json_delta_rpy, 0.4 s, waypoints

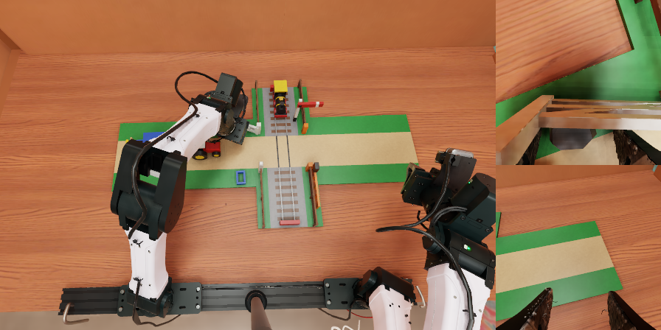R 258 -358 184, 78 -21 -58, -26 -97 0, 43. L 450 75 21, 28 -12 -95, -37 -93 1, 63. Camera 61 35 795, 34 -1 -94, -3 -100 0

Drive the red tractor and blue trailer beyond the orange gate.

{"right": {"position": {"x": 8.6, "y": 44.0, "z": -4.0}, "rotation": {"roll": 3.9, "pitch": 2.7, "yaw": 1.5}}, "left": {"position": {"x": 0.0, "y": 3.2, "z": 35.8}, "rotation": {"roll": 0.0, "pitch": -1.4, "yaw": 0.4}, "grip": 0.66}}
